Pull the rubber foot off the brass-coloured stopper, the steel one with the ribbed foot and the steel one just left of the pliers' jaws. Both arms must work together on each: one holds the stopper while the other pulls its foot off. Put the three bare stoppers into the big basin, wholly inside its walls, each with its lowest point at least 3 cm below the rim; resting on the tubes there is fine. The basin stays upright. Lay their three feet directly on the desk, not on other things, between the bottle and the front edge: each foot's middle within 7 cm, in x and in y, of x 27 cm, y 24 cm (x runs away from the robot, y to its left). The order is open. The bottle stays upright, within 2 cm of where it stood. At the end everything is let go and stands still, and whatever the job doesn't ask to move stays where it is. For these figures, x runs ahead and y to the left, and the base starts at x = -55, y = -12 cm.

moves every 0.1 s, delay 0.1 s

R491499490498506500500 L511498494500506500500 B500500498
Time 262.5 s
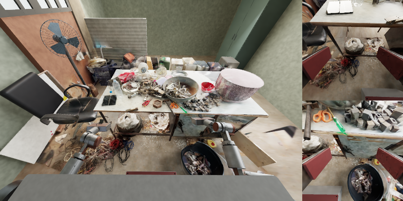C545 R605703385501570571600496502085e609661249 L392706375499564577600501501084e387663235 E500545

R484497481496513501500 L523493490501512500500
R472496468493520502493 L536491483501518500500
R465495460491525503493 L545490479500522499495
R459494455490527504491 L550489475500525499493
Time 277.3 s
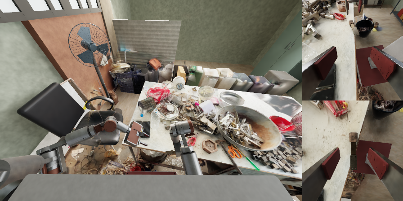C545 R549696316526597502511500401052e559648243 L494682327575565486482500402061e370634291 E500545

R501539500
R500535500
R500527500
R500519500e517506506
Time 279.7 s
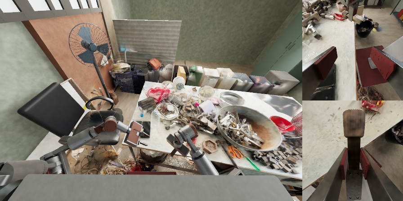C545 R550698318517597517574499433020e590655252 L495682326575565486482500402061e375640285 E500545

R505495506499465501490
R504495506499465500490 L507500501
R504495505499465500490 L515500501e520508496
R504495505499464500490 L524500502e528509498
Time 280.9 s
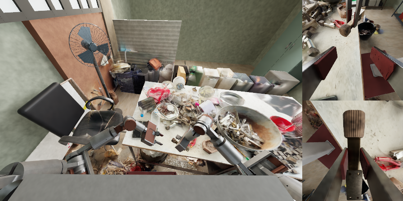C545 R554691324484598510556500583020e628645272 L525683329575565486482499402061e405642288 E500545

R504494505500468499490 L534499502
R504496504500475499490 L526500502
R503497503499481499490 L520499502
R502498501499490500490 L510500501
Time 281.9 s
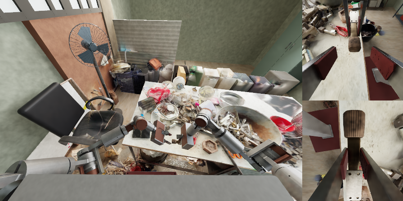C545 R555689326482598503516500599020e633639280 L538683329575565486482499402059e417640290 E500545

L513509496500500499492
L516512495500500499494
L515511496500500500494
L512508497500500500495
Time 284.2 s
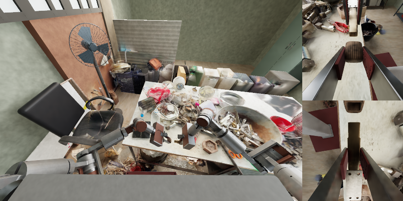C545 R559689326482598502517501599020e636638279 L536691329575564486482500402027e415642288 E500545

R556488499498498500490 L483533502
R564487499498498500490 L485533501
R567486499497499500490 L489530501
R569486499497499500490 L494524500
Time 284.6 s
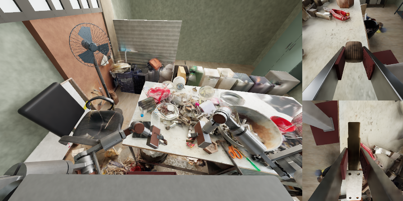C545 R586683325482598498513505599020e654631272 L529705330575565486482500402027e413643286 E500545

R568485499497499500490 L497519500
R568485499497499500490 L499514500
R568486499497498500490 L501510500
R568486499497499500490 L501505500500500501524
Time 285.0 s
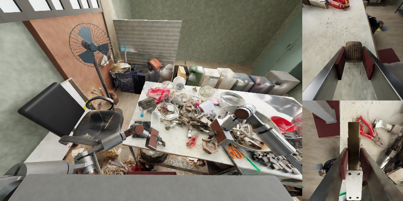C545 R614677324482598492509509599020e669621264 L528712330575565486482500402027e413643285 E500545

R568486499497499500490 L501501500500500501524
R568490499497499500490 L500500500500500500518e496498505
R568494499497500500490 Le495498505
R568498498496501500490 L498494501
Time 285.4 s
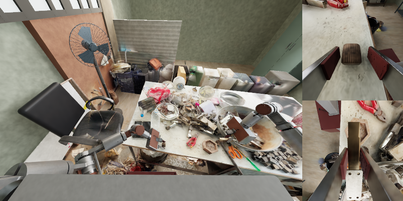C545 R642673324482598488506514599020e679612257 L528712330575565486482500402050e413643286 E500545

R568501498496501500490 L497488501
R567503499495501501490e504492501 L495481500
R568503499495501500490e501494508 L493476500
R561509499496501500490 L486474499
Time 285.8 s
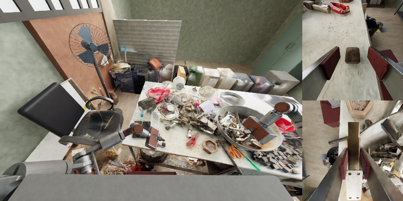C545 R668674323481596482506520598020e682608256 L527706330575564486483499402050e410643286 E500545

R555515500497501500490 L481473498
R543527500 L473474496
R533536501499501500490 L467474494e471506489
R520539500 L464476494500500500505e471505488
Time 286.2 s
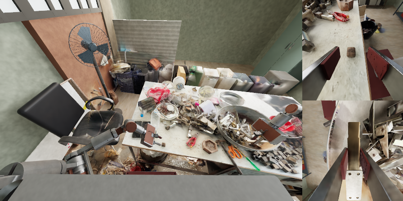C545 R691684322480596478507524597020e680607262 L516692329575565486482500402050e398644286 E500545

R511538501 L465477493500500500505
R505528500 L472482494
R501518501 L479487495
R500511501 L489494497
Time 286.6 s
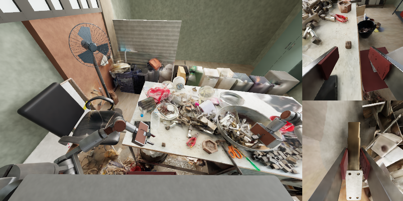C545 R694695322480595478508524597020e677610266 L505685328575565487483501402054e389645283 E500545

R500507500 L497498498
R500504500500500500514 L500500498
R500502500500500500512 L501500498
R500501501500500500507 L501500498
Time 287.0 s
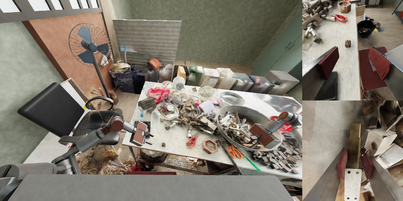C545 R694698323480596478508524597029e676611267 L503683328575565487483501402054e387644282 E500545

hold
hold
hold
hold
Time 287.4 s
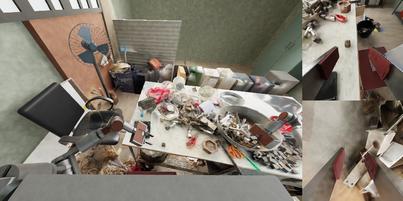C545 R694698323480595478508524597033e676611267 L503684328575565487483500402054e387644282 E500545

hold
R500488501
R500476502
R496462503
R491452505
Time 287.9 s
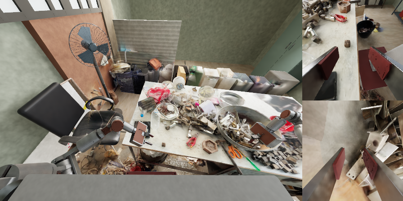C545 R693689323481595477507525597033e678609265 L503684328575565487482500402054e387644282 E500545

R478453508502504500500
R467458510503509500500
R455473513505516499500
R446484518507521498500
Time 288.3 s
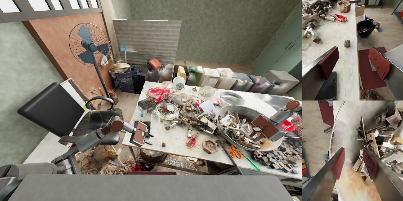C545 R682673327479596483519521596033e681607262 L503684328575565487482500402054e387644282 E500545

R440492519508524497500e493518485
R438496521508526497500e489522489
R436500521507527497500
R436501521507527496500
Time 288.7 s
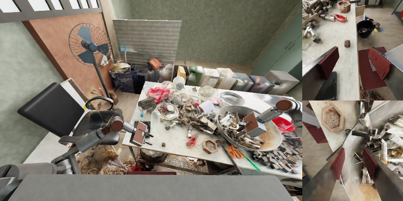C545 R654670337482598504560508580033e677614257 L503684327575565487482500402054e387644282 E500545

R438508521506529496500
R440515521504531497500
R440523521503533499500
R440527520503534500500
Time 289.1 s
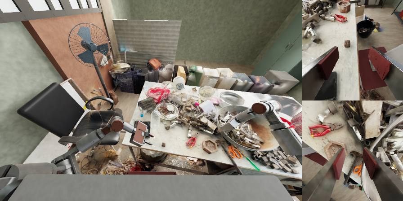C545 R632674346491598516588500548033e667624262 L503684327575565487482500402054e387644282 E500545

R440530519503534501504
R440530520503534501500
R442529519502533500500
R444527517502532499500e431526518
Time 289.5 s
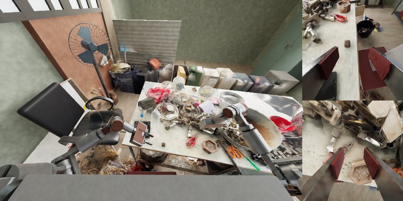C545 R608686354501597523600500496036e646637270 L503684327575565487482500402054e387644282 E500545

R455521514502525499500e442519513
R464517511502519500500
R482509506501510500500
R493502501
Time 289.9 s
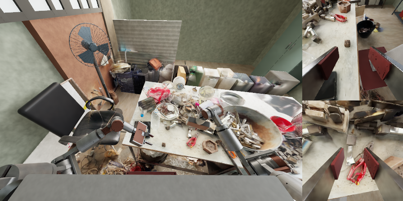C545 R590695359510597523592499462036e625644275 L503684327575565487483500402054e387644282 E500545

hold
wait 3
R499512499500504500500
R498524498500509500500
R497533497500509500500
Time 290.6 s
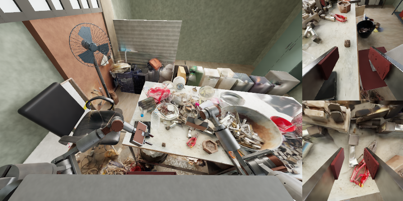C545 R591699360512597523589499455036e622645274 L503684327575565487482500402054e387644282 E500545

R497537497500507500500
R498530498500503500500
R498522499
R500513499
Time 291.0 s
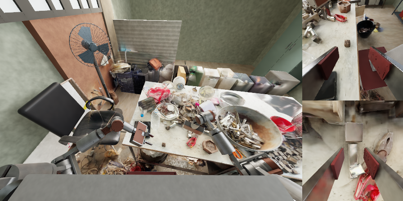C545 R590711359513597522587500450036e619648271 L503684327575565487482500402054e387644282 E500545

R500507500
R500504500500501500464
R500502499500500500464
R500500500500500500482
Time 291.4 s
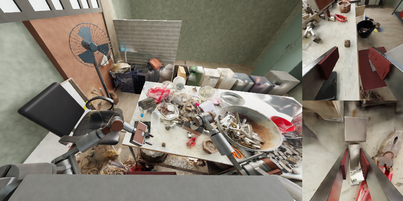C545 R590713359513596523587500450016e619648271 L503684327575565487482500402054e387644282 E500545

R500500500500500500485
R500501500500500500485
R500500500500500500485
R499495498
R498490497
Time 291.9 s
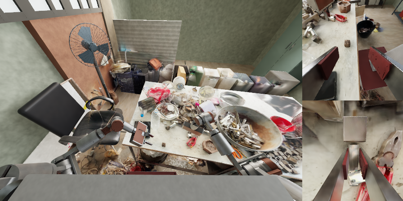C545 R590713359513596523587500450016e619648271 L503684327575565487482500402054e387644282 E500545

R497481496500498500490
R496474495500496500490
R493475492500489501490
R489477490500482501490
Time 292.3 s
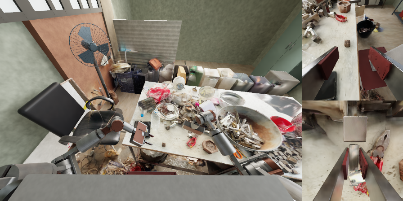C545 R587705357512597523589500455016e620648271 L503684327575565487482500402054e387644282 E500545

R485483484500474500490 L506500500
R480489481500467500490 L513500501
R479492479500465500490 L521499501
R479492479500465500490 L526498502
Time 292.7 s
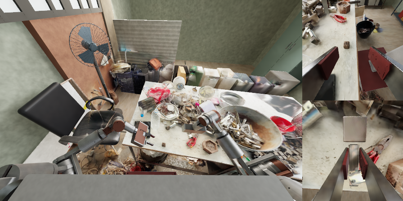C545 R579698349499597525600500502016e628646269 L508684327575565486482499402054e391644283 E500545

R479492479500465500490 L529497502
R479492478500465500490e513496497 L530497502
R479492479500464500490e510496500 L531497502e531500502
R478492479500465501490 L532497502e532499502
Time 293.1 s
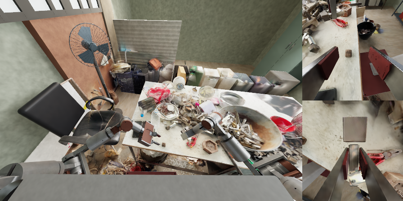C545 R570695339486597521584500554016e635644268 L520683328575565486482499402054e401644286 E500545

R478492479500465501490 L532497501
R479492479500465500490 L531498502
R480492480500467500490 L530497502
R480492481500468500490 L528497502
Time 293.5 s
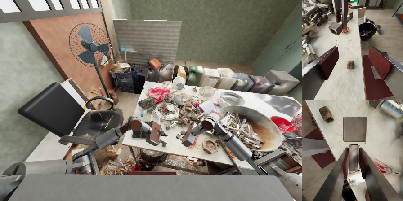C545 R560691331477597511545501589016e637641272 L533682328575565486482499402054e412642287 E500545

R484494485500474500490 L523498501
R488495489500481500490 L518498501
R494497494500490500490 L509499500
R498499498 L503499500
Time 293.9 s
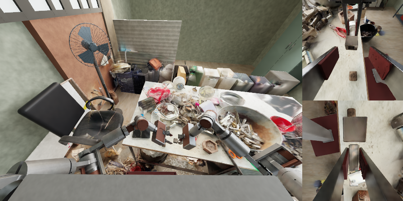C545 R555689326474597505518500598016e637640276 L540682329575565486482499402054e419640289 E500545

hold
hold
L504503499
L509507498
L514510498499500500494
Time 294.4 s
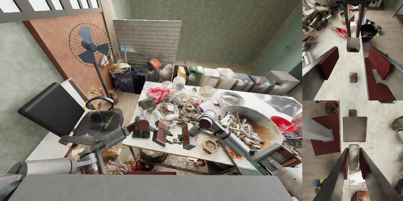C545 R555689326474597504517500599016e637639276 L541682329575565486482499402054e420640289 E500545

L517511497500500500494
L515510497500500500494
L512508498e507496504
L507504499500500500460e502497504
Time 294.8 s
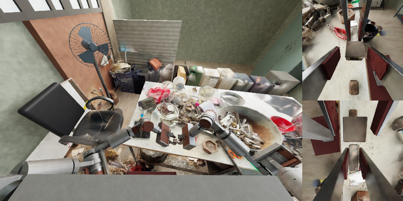C545 R555689326474597504517500599016e637639276 L547687328575565486483499402048e425639288 E500545

L502500500500500500460
L500500500500500500471
L500500500500500500472
L500500500500500500472
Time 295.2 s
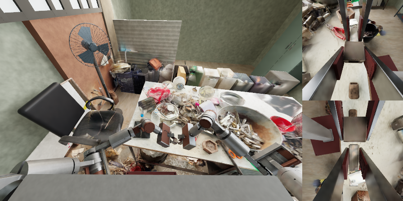C545 R555689326474597504517500598016e637639277 L548688327575565486482499402029e425639289 E500545

hold
L495500501
L490500502
L485500503
L482501503
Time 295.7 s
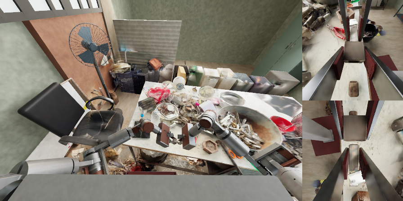C545 R554689326474596504517500598016e637639277 L546687328575565486482500402029e424639289 E500545

L484501502
L487501502
L493500501
L498500500
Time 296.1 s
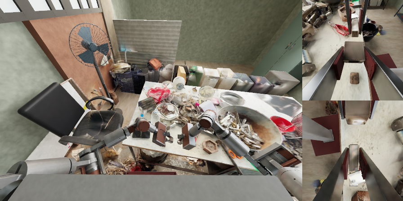C545 R555689326474596504517500598016e637639277 L540687329575565487483500402029e419640289 E500545

hold
hold
R515497500 L492506501
R528494500499499500490 L484513502
R546491500498498500490 L475520504
